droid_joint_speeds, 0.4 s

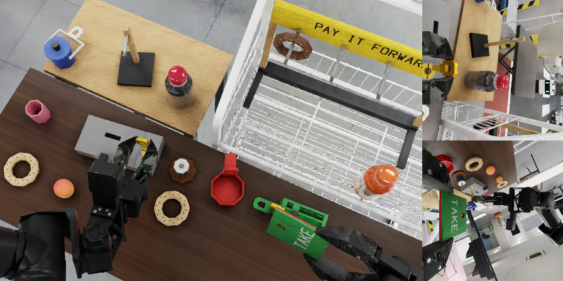R joints -19 -66 47 -111 19 -42 5, 306 -31 240, 11 99 -13, 41 7 91, 72. L joints -49 78 -115 -127 63 -35 67, 378 321 100, 86 18 -48, 20 -98 -2, 25. Camera 190 89 985, 27 12 -96, 40 -92 0

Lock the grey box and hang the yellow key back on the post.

[0.00, 0.00, 0.00, 0.00, 0.00, 0.00, 0.00, 0.38, -0.25, -0.16, 0.28, 0.12, 0.53, 0.06, 0.29, 0.87]
